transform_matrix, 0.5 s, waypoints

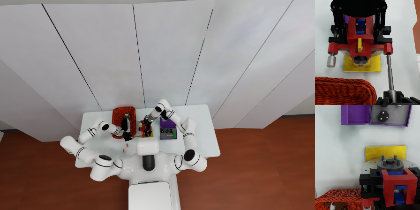R 345 29 180, -3 38 -93, -100 -8 -1, 54. L 275 147 155, 3 -41 -91, -100 -8 0, 16. Camera -178 -34 1420, 50 -3 -87, -7 -100 0
right matrix: 0.080 -0.996 -0.026 0.345 -0.923 -0.084 0.375 0.029 -0.376 -0.007 -0.926 0.180; gripper: 0.054
left matrix: 0.072 -0.997 0.030 0.275 -0.911 -0.078 -0.406 0.147 0.407 0.002 -0.913 0.155; gripper: 0.016

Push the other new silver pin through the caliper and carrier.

right matrix: 0.083 -0.996 -0.025 0.345 -0.924 -0.087 0.372 0.030 -0.372 -0.008 -0.928 0.180; gripper: 0.013
left matrix: 0.062 -0.998 0.032 0.277 -0.911 -0.069 -0.406 0.112 0.407 -0.004 -0.914 0.155; gripper: 0.000
